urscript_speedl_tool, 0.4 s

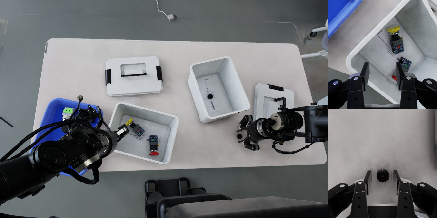R 394 848 153, -9 100 -1, -10 0 99, 40. L -99 701 114, 14 96 25, 81 -26 53, 43. Camera 865, 8 95 30, 100 -8 0

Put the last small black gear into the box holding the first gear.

speedl(in_tool([0.001, 0.000, 0.000, 0.00, -0.01, 0.00]), a=5) # right
rq_move(134) # right
speedl(in_tool([0.117, -0.262, -0.018, 0.28, 0.29, -0.88]), a=5) # left
rq_move(131) # left
